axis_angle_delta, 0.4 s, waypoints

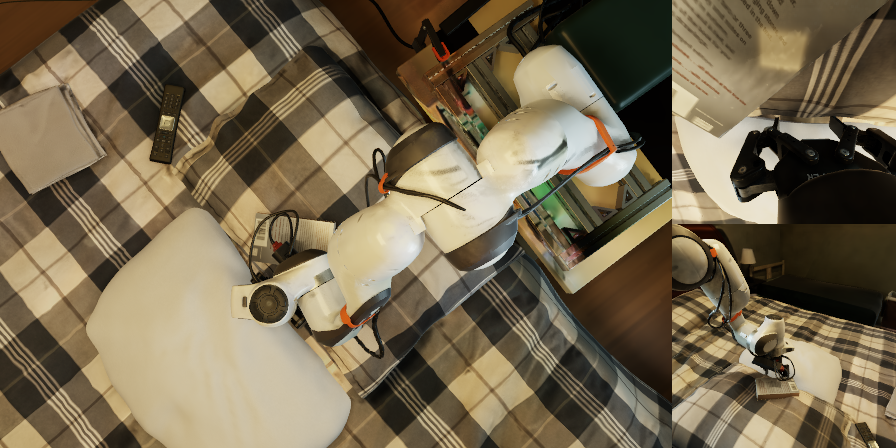R 601 -41 38, -1 -1 -100, -17 99 -1, 87. Camera 484 -16 1593, -5 -6 -100, -82 58 1

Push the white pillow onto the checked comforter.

position: 1.1 0.4 -3.0; rotation: 0.26 -0.24 -0.94 1.6
